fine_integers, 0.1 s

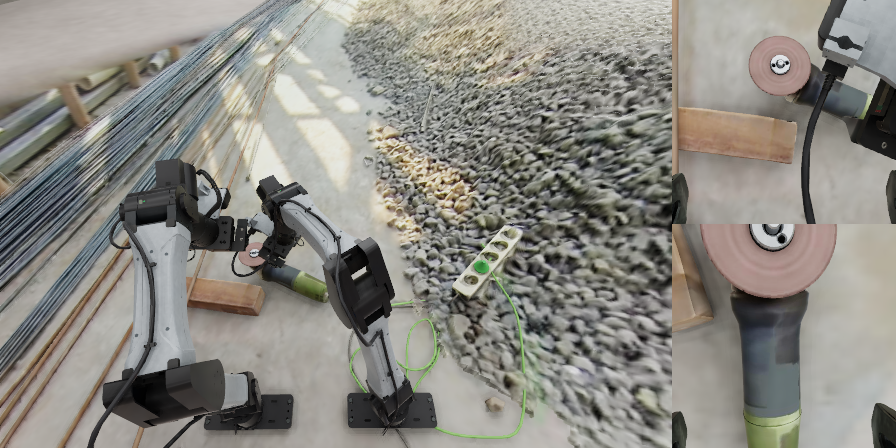R 353 107 161, 14 26 -96, 91 -41 2, 88. L 280 205 306, 46 -1 -89, -1 -100 1, 98. Camera -126 -58 821, 66 2 -75, 0 -100 -3
35273,10712,16148,-24959,-16154,-3889,8791,28014,20515,30616,30418,-196,7397,9800

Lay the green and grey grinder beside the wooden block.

34490,9961,15044,-25111,-16141,-2940,8871,28004,20503,30626,30407,-195,7398,9820
